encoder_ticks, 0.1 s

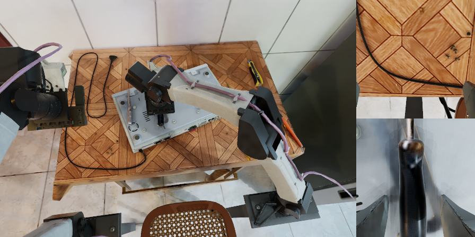R joints 49 137 120 -57 19 46, 359 50 55, 42 -2 -91, -1 -100 1, 43. L joints 0 74 69 -57 0 0, 280 309 187, 46 0 -89, -1 -100 0, 86. Camera 2 66 694, 45 -11 -89, -13 -99 5
2603,3605,3411,1402,2261,2572,43,2046,2895,2832,1400,2048,2051,86

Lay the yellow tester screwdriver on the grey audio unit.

2603,3589,3470,1368,2259,2574,43,2046,2895,2832,1400,2048,2051,87
